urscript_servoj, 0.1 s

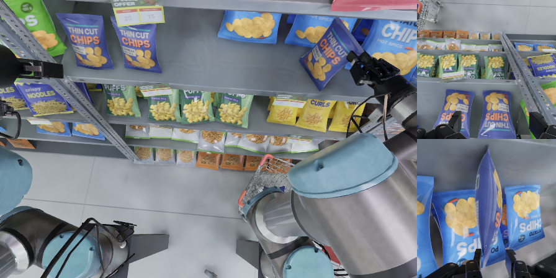R joints 32 -88 135 -157 -14 -51, 544 -407 172, 87 44 -23, -37 88 29, 36. L joints 72 -126 112 -102 -83 -16, 373 329 307, 45 -1 -89, 1 100 -1, 87. Camera 75 -41 840, 31 2 -95, 6 -100 0
servoj([0.5580, -1.5356, 2.3558, -2.7481, -0.2507, -0.8978]) # right
rq_move(151) # right
servoj([1.2567, -2.1944, 1.9563, -1.7834, -1.4440, -0.2810]) # left
rq_move(1) # left

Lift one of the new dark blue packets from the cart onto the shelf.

servoj([0.5062, -1.6372, 2.3556, -2.4921, -0.2393, -1.0572]) # right
rq_move(150) # right
